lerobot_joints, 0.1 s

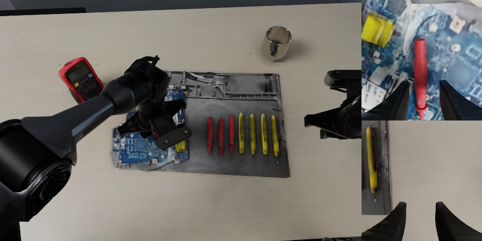R joints -4 82 -47 2 55 -5, 249 -339 123, 16 -3 -99, -12 -99 1, 29. L joints -44 115 -87 -1 64 116, 310 46 36, 2 3 -100, -45 89 2, 29. Camera -18 -3 715, 46 -2 -89, -4 -100 0
{"right_j1.pos": -4.2, "right_j2.pos": 81.6, "right_j3.pos": -47.3, "right_j4.pos": 2.1, "right_j5.pos": 55.0, "right_j6.pos": -5.2, "right_grip.pos": 30, "left_j1.pos": -44.0, "left_j2.pos": 115.1, "left_j3.pos": -87.0, "left_j4.pos": -1.4, "left_j5.pos": 63.8, "left_j6.pos": 116.0, "left_grip.pos": 30}

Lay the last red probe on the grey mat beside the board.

{"right_j1.pos": -4.2, "right_j2.pos": 81.6, "right_j3.pos": -47.3, "right_j4.pos": 2.1, "right_j5.pos": 55.0, "right_j6.pos": -5.2, "right_grip.pos": 30, "left_j1.pos": -44.2, "left_j2.pos": 116.0, "left_j3.pos": -84.3, "left_j4.pos": -1.5, "left_j5.pos": 59.3, "left_j6.pos": 116.4, "left_grip.pos": 30}
